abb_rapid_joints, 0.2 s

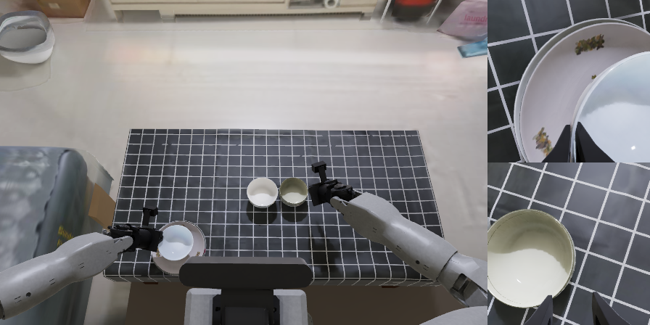R joints -39 -61 70 105 -87 -34 -25, 557 -234 116, 48 25 -84, 34 -94 -8, 29. L joints 44 82 -87 -119 100 28 -18, 379 300 104, 25 -33 -91, -24 -93 27, 4. Camera 61 -8 1307, 45 2 -89, 1 -100 -2
T_ROB_R: MoveAbsJ [-39.5,-61.5,70.0,104.7,-87.3,-33.6,-24.6], vmax, fine, tool0;
T_ROB_R: g_MoveTo 28.8;
T_ROB_L: MoveAbsJ [44.3,82.1,-87.2,-119.1,99.8,28.1,-18.2], vmax, fine, tool0;
T_ROB_L: g_MoveTo 4.2;

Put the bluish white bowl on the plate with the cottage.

T_ROB_R: g_MoveTo 30.2;
T_ROB_L: MoveAbsJ [43.8,81.7,-87.6,-118.5,99.1,27.5,-17.8], vmax, fine, tool0;
T_ROB_L: g_MoveTo 0.0;
